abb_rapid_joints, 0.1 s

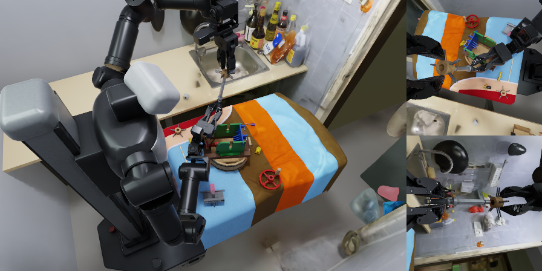R joints -10 -21 58 -109 -11 -13 -20, 408 142 272, 74 61 27, 64 -77 -3, 11. L joints 41 139 59 -85 32 -43 -88, 448 167 438, 4 -9 -100, -17 98 -10, 34. Camera 32 -555 1146, 23 53 -82, 92 -40 0
T_ROB_R: MoveAbsJ [-9.9,-20.6,58.1,-108.9,-10.8,-13.1,-19.8], vmax, fine, tool0;
T_ROB_R: g_MoveTo 11.2;
T_ROB_L: MoveAbsJ [41.2,138.6,58.5,-84.7,31.6,-42.7,-88.0], vmax, fine, tool0;
T_ROB_L: g_MoveTo 33.7;

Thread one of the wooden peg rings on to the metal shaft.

T_ROB_R: g_MoveTo 0.0;
T_ROB_L: MoveAbsJ [41.1,138.0,58.4,-86.1,30.5,-41.9,-87.0], vmax, fine, tool0;
T_ROB_L: g_MoveTo 0.0;
